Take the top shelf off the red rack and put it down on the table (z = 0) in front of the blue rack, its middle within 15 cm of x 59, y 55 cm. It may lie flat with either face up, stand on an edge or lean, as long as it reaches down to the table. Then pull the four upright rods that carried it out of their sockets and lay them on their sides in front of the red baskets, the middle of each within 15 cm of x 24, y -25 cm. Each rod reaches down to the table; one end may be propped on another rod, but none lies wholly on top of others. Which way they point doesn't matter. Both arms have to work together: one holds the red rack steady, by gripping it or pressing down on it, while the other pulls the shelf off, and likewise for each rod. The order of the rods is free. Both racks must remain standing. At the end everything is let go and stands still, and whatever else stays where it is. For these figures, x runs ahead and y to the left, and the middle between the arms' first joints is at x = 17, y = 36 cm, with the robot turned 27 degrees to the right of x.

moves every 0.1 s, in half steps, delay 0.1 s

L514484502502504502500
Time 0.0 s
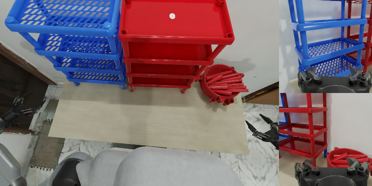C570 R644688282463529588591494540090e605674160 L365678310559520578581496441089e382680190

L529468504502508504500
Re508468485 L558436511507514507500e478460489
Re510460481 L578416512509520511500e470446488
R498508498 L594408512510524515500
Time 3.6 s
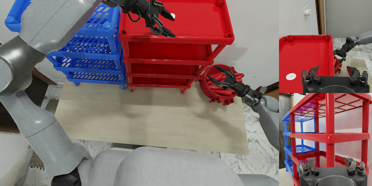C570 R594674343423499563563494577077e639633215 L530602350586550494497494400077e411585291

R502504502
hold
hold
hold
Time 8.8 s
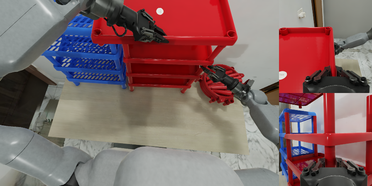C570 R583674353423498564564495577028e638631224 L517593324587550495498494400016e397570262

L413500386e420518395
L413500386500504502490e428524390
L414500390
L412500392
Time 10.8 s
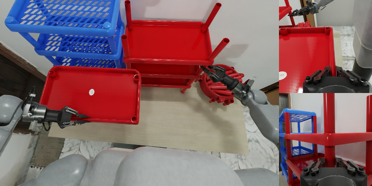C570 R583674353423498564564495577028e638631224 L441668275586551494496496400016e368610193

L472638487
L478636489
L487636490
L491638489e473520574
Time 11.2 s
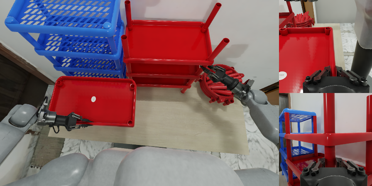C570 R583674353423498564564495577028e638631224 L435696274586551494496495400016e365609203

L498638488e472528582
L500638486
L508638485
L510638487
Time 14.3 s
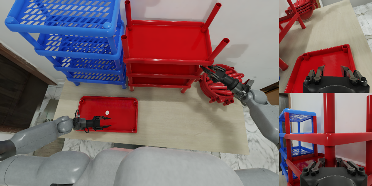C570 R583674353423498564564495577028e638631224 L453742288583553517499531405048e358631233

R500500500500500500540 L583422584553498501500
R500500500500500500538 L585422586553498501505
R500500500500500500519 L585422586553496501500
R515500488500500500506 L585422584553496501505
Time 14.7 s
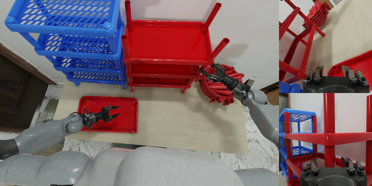C570 R583674353423499564564495577068e638631223 L469728305581545538500565424054e359636237

R529500474 L585422582551498502500
R553492459 L583424584553498501505
R568486451 L580424587553496501500e521590540
R565454457 L579428585551496504500e529600539
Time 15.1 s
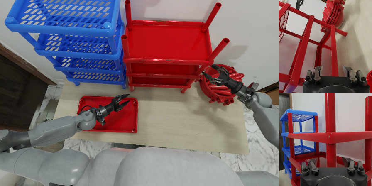C570 R590674345422499563563496577069e638633217 L486714322579529554499589454059e362649246

R554428465 L574430587551494504500
R530396480 L571440584545496502500
R515386490 L569450582538498501500
R500382498 L560470575524498501500
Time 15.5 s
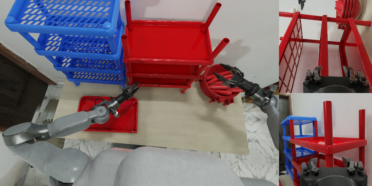C570 R597662341423500564564497577069e638635209 L500703337578513562498598481059e369665254

R498384502 L555486566512498500500
R482400514 L550496558506498501500e549554536
R467414526 L549500554e550552530
R448448535502498498493 L538504546
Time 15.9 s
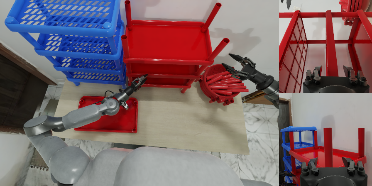C570 R596642343424499565565496576069e638636206 L512700349577508563497599490059e379676264

R439468540502498498493 L531504536
R444486535502496500493 L515504522500498500460
R451492528 L503506508500500500460
R474502517 L496512502500500502460
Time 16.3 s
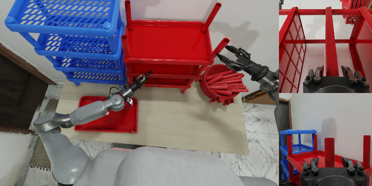C570 R586636350423499564564495576062e638634211 L517701354577508564498599490040e385681267

R486502504 L496518501500500502469
L496520501500500502471
L496520499498500502471
L496520499496500502472
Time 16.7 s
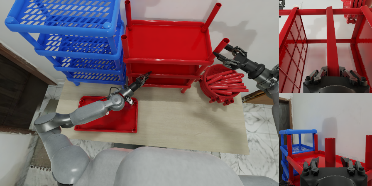C570 R584637352423499564564495577061e639633213 L517700354577506564499600492029e385681267

L498520498
L498520498
L496520499
L496520499
L496520499
R500498502498502500460 L496524499
R502498504498502500460 L496528499
R502496500500502500460 L496528499
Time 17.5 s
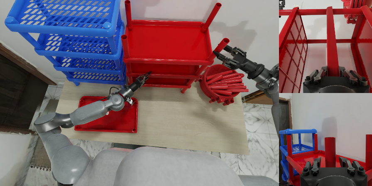C570 R584637352423499564564495577041e639633213 L517700354577506564499600492029e385681267

R502496500502502500469 L496528499
R502494500502500500474 L496528499
R502494500500500500474 L496528499497500504490
R502484502500500500474 L496528499497500504490
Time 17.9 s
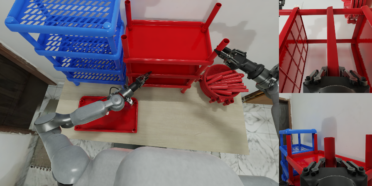C570 R584637352423500564564495576027e639633213 L517700354577505564499600493029e385681267

R500472502 L496528499495500505490
R500452500 L496528499495500505490
R500432500 L496528499495498505490
R498424500508500501490 L494528499495498505490
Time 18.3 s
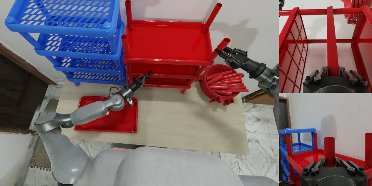C570 R584631352424500565564496576026e639633213 L517700354577505563499600493029e385681267

R498454500 L494528499494498503490
R498480500 L494528499494500503490
R498492502 L494528499495500505490
L494528499495500505490
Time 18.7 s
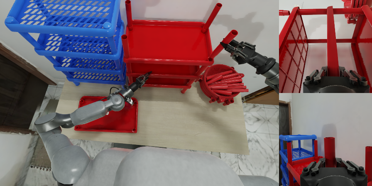C570 R584625352424499565564495576026e639633213 L517700354577505564500600492029e385681267

L494528499497500504490
L494528499497500504490
L494528499495500505490
L494528499495498505490
L494528499495498505490
R499504480498506498490 L494528499495500505490
R497506458495510495490 L494528499495500505490
R502516419494512487490 L494528499495500505490
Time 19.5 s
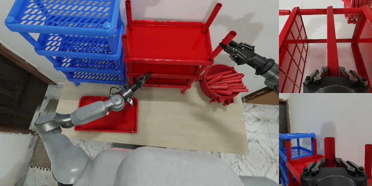C570 R583627349426503567567495574026e638636208 L517700354577505564499600493029e385681267

R509530396492514481490 L494528499495500505490
R522554388493508475490 L494528499495500505490
R531572391494502469490 L494528499495500505490
R542592404492494465490 L494528499497500504490
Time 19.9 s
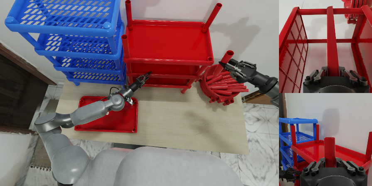C570 R587640329432522570569486571026e634646192 L517700354577505564499600492029e385681267

R543602412490488465490 L494528499497500504490
R549610423490486465490 L494528499495500505490
R550614429490484465490 L494528499495498505490
R552618435487480463490 L494528499495498505490
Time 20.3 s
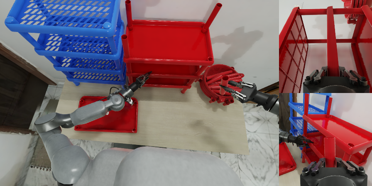C570 R595659314433542561557476579026e631649184 L517700354577505564499600493029e385681267

R552620437487478463490 L494528499495500505490
R553620443487476463490 L494528499495500505490
R549624443487474463490e506466499 L494528499495500505490
R550626445486472466490e509460505 L494528499495500505490
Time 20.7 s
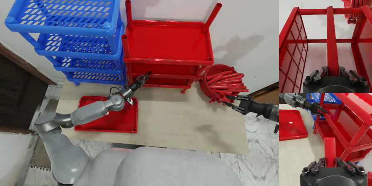C570 R607683301439564546534469589026e631647182 L517700354577505564499600492029e385681267

R550628445483472464490 L494528499495500505490
R552628447485472464490 L494528499497500504490
R548626446485472464490 L494528499497500504490
R548626446485472464490 L494528499495500505490
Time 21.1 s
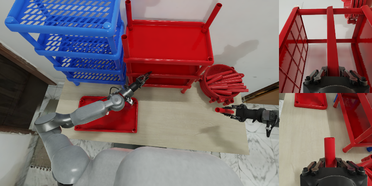C570 R621711289454585527504472596026e632640184 L517700354577505563499600493029e385681267

R544626446486470466490e508468515 L494528499495498505490
R544626446486470466490e508468517 L494528499495498505490
R545628440483472464490 L494528499495500505490
R543626440485472464490 L494528497495500505490
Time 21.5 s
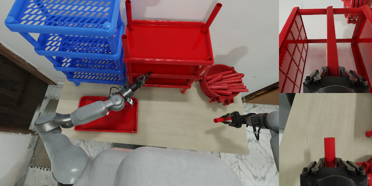C570 R632732281472595514481481596026e634637187 L517700354577505564499600493029e385681267

R539626443486470466490 L494528499495500505490
R530620450486474471490 L494528499495500505490
R521612457487480479490 L494528499495500505490
R510600470492488487490 L494528499
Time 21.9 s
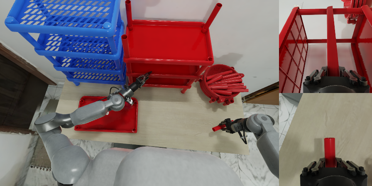C570 R642758272496600503460496591026e636634194 L517700354577505564499600492029e385681267

R505590479495494493490 L494528499
R500570486 L494528499
R499556490 L494528499
R499530494496498501515 L494528499
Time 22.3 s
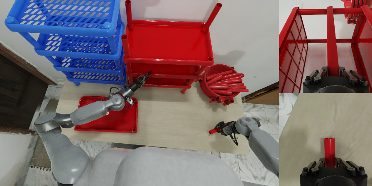C570 R643772271499600501457498590026e638634202 L517700354577505564499600492029e385681267

R499512494496500501515 L494528499
R499502496500500500513 L494528499
R499502496 L494528499
R499502494 L494528499
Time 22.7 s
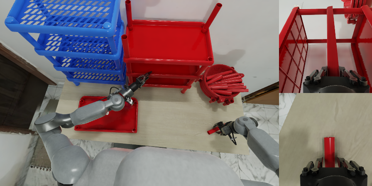C570 R643773271499600501457499590040e638634205 L517700354577505564499600492029e385681267

R499502494 L494528499
R499500496 L494528499
L494528499
L494528499
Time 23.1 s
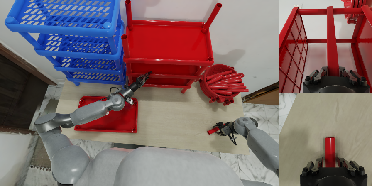C570 R643774270499600501457499590040e638634203 L517700354577505564499600492029e385681267

L494528499
L494528499
R500480500 L494528499
R500458500 L494528499
R498416514503504506500 L494528499
R495386523505508509500 L494528499
R490368548513522525500 L494528499
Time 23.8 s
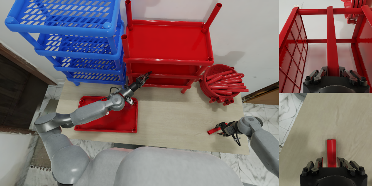C570 R642763269496600498458500591040e637634197 L517700354577505564499600492029e385681267

R482364563519530538500 L494528499
R491362572519536542505 L494528499
R489364570517536542505 L494528499
R489364570517536542505 L494528499
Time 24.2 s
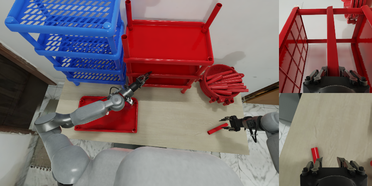C570 R635738279470595511480483596042e634636189 L517700354577505564499600492029e385681267

R486364568518536544500 L494528499
R486366568518536544500 L494528499
R486366568517536542500 L494528499
R482368569517536542505 L494528499
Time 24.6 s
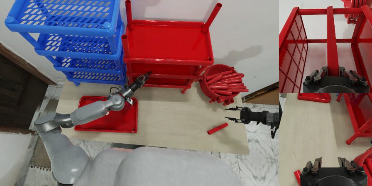C570 R628708293444576534517471594046e634638187 L517700354577505564499600492029e385681267

R481370569517534542505 L494528499
R479374571517532542505e497494492 L494528499
R478374577517532540500e497492494 L494528499
R476388580513532539500 L494528499
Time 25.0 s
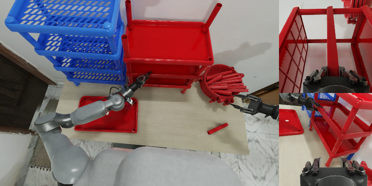C570 R621683309435551556548471583051e633638186 L517700354577505564499600492029e385681267

R470390584515530538500 L494528499
R465392591514526534500 L494528499
R464398595514526532500 L494528499
R457406604514524530505 L494528499
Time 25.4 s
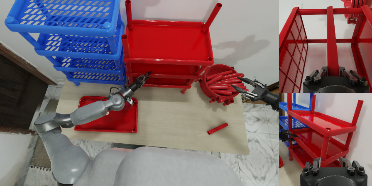C570 R615660328439528575572479566052e634639188 L517700354577505564499600492029e385681267

R453416607512520529505 L494528499
R450426615511518525500 L494528499
R447434622511516523500 L494528499
R441446626510512519500 L494528499
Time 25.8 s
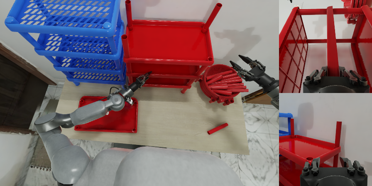C570 R608644352449510585585490552056e636637198 L517700354577505564499600492029e385681267

R444454630510512515500 L494528499
R443466636507510509500 L494528499
R443478636505506507500 L494528499
R444488630502504504500 L494528499
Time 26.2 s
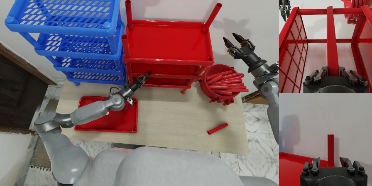C570 R599636378457500590590495543056e638633217 L517700354577505564499600492029e385681267

R447496624502502502500 L494528499
R449498603 L494528499
R452502587 L494528499
R464502565 L494528499
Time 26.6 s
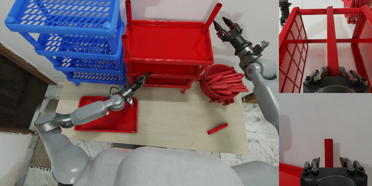C570 R592635396458498591591495542056e636630236 L517700354577505564499600492029e385681267

R471500554 L494528499
R484498530 L494528499
R492496513 L494528499
R499494504 L494528499
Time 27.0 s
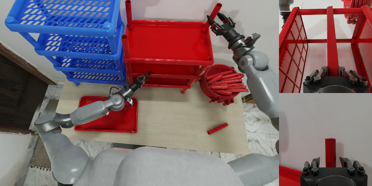C570 R587636405457499590590495543056e633629245 L517700354577505564499600492029e385681267

R500494502 L494528499
R498494502 L494528499
R498494502 L494528499
R498496502 L494528499
L494528499
L494528499
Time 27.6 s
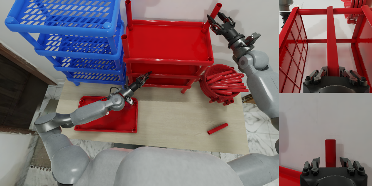C570 R587636405457499590590495543056e633629245 L517700354577505564499600492029e385681267

L494528499
R502500502500502500460 L494528499
R502498504500504498460 L494528499
R498498502500502498460 L494528499
R498498500500500500473 L494528499
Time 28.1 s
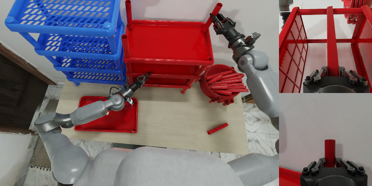C570 R588635406459499591591495541027e633629245 L517700354577505563499600492029e385681267

R498498500500500500474 L494528499
R498498498500500500474 L494528499
R498486498500500500474 L494528499
R498476500 L494528499
R500454500 L494528499
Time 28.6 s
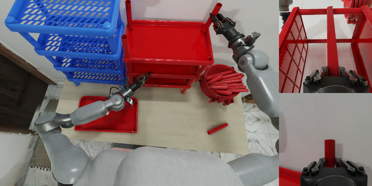C570 R588636405459500591591495541027e633628245 L517700354577505563499600492029e385681267

R500434500 L494528499
R500424500506500501490 L494528499
R500416498508500503490 L492528499497498504490
R500458498 L494528499
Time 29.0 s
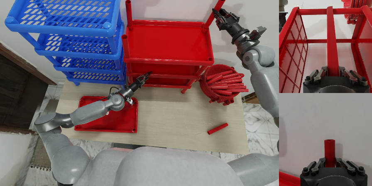C570 R587625405459499591591495541027e633627245 L517700354577505563499600492029e385681267

R500494500 L494528499497498504490
L494528499494500503490
L494528499494500503490
L494528499495500505490
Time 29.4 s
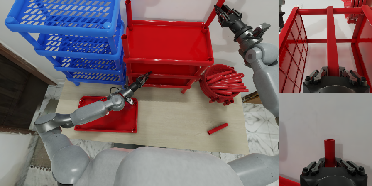C570 R587624405459499591591495541027e633626245 L517700354577505563500600493029e385681267

L494528499495498505490
L494528499495498505490
L494528499495500505490
L494528499495500505490
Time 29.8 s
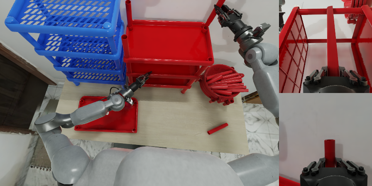C570 R587624405459499591591495541027e634626243 L517700354577505564500600492029e385681267

L494528499495500505490
R505500479 L494528499497500504490
R509498461500498498490 L494528499497500504490
R520496421 L494528499495500505490
R527494392498498498490 L494528499495498505490
R536496368498496498490 L494528499495498505490
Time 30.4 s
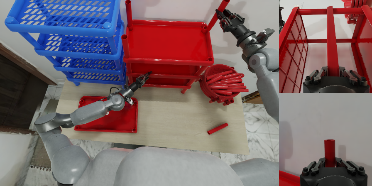C570 R589625392457501590590495543027e636629232 L517700354577505564499600493029e385681267

R538494358498496496490 L494528499495500505490
R542506356497496494490 L494528499495500505490
R540508356497494492490 L494528499495500505490
R543524360495492489490 L494528499495500505490
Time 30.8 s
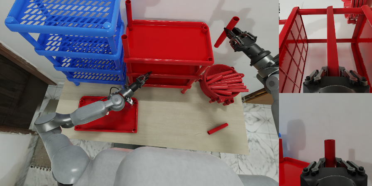C570 R594627364452507588587492548027e638635209 L517700354577505564499600492029e385681267

R543528362496490486490 L494528499495500505490
R544546367494488483490 L494528499497500504490
R544556371492486481490 L494528499497500504490
R541570380489484477490 L494528499495500505490
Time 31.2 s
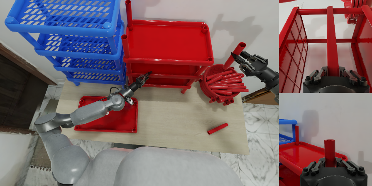C570 R600636337444518581579484559027e634641190 L517700354577505563499600493029e385681267

R542582386489482473490 L494528499495498505490
R539594396488480469490 L494528499495498505490
R541602406488478467490 L494528499495500505490
R536612415486476466490 L494528499495500505490
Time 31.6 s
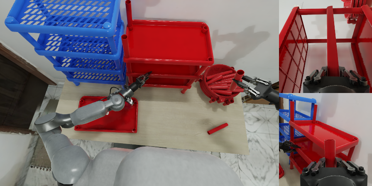C570 R606652318438534571566474570027e631643181 L517700354577505564499600493029e385681267

R533620423486474466490 L494528499495500505490
R528626432485472464490 L494528499497500504490
R526632438483472462490 L494528499497500504490
R522636447483470460490 L494528499495500505490
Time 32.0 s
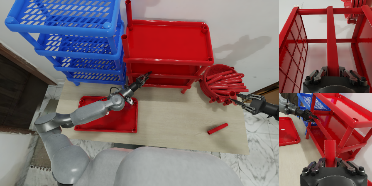C570 R614676302438557554543466584027e630642179 L517700354577505564499600493029e385681267

R518638453483468460490 L494528497495498505490
R515640456483468460490 L494528499495498505490
R513640456483468460490e511468525 L494528499495500505490
R511640458483466460490e514468529 L494528499494500503490
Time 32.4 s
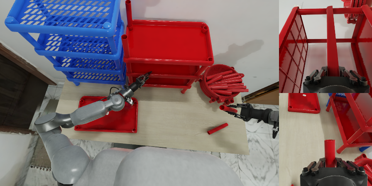C570 R620703293449579535514467593027e632638182 L517700354577505564499600493029e385681267

R512642454481466460490 L494528499
R509642457481466460490 L494528499497500504490
R508642455481466460490 L494528499497500504490
R504640455481466460490 L494528499495498505490
